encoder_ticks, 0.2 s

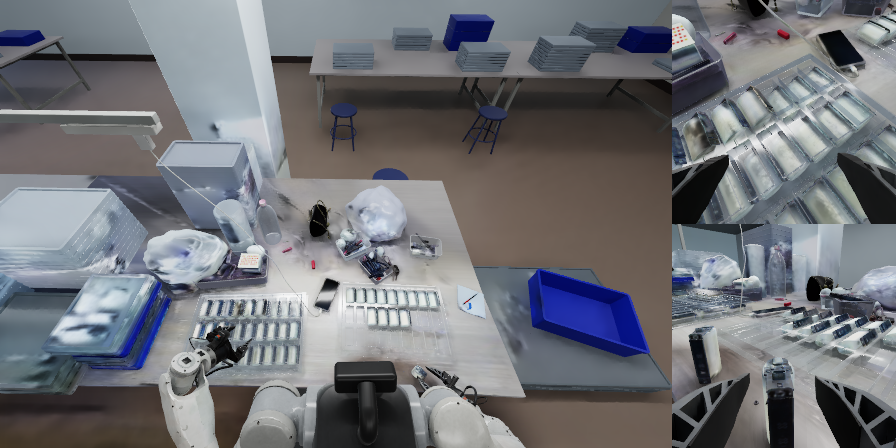R joints 25 46 -77 -93 45 -48 47, 165 -281 61, 70 69 -15, 70 -72 -3, 50. L joints 129 -61 -147 -116 -6 27 -75, 271 418 168, 65 -36 -67, -53 -84 -7, 80. Camera -46 59 1202, 64 0 -76, 1 -100 0
2330,2573,1174,988,2563,1498,2587,50,3513,1352,379,734,1983,2357,1195,80

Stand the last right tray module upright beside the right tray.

2281,2574,1215,952,2572,1509,2591,50,3520,1374,386,747,1983,2348,1193,80
